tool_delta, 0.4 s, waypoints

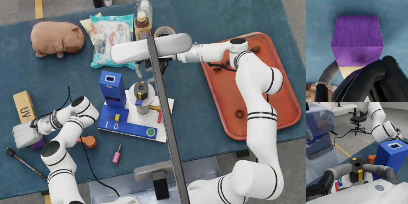R -26 1159 470, -50 36 -79, -84 1 54, 19, tips 3 98 120, -13 117 149, -14 79 83, -30 81 74, -49 81 77. L -452 1375 355, -19 86 48, -93 0 -36, 53, tips 7 84 132, 26 130 147, 27 71 84, 38 79 72, 51 86 60. Camera 1417, 0 95 32, 100 0 0

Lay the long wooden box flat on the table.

R500499496500499500507t500500499m500500500r500500500 L500500500500500500449
